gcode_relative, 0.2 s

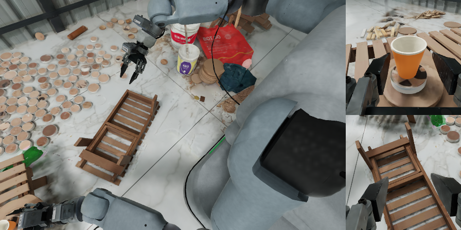R 507 166 361, -10 71 -69, 99 10 -4, 55. L 345 768 239, 53 83 -19, 84 -54 0, 54. Camera 84 395 933, 25 -40 -88, -69 -71 13

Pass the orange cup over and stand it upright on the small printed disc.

T2 G91 G1 X0.0 Y0.0 Z0.2 A0.0 B0.0 C0.0 S54.5
